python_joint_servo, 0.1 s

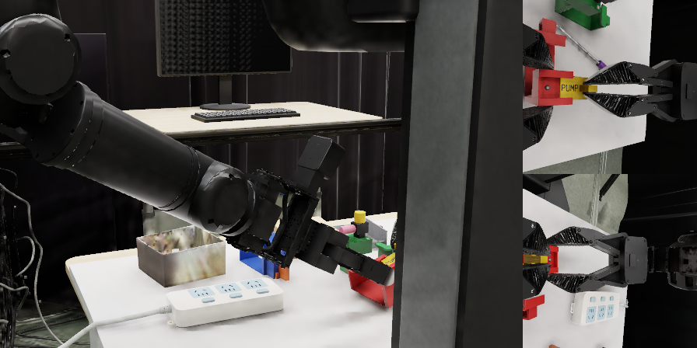R joints 4 -52 47 -72 -12 -46 51, 147 -154 95, -11 89 -44, 99 13 2, 8. L joints -5 33 -73 -91 6 0 -9, 142 -118 57, 13 -87 -48, -99 -14 -1, 38. Camera -599 405 400, 89 -40 -21, -41 -91 0
right.servo_j([0.072, -0.911, 0.812, -1.262, -0.211, -0.796, 0.883])
right.gripper.move(0.008)
left.servo_j([-0.087, 0.580, -1.280, -1.596, 0.098, -0.007, -0.161])
left.gripper.move(0.038)

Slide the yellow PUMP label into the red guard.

right.servo_j([0.073, -0.898, 0.816, -1.273, -0.196, -0.780, 0.871])
right.gripper.move(0.000)
left.gripper.move(0.000)
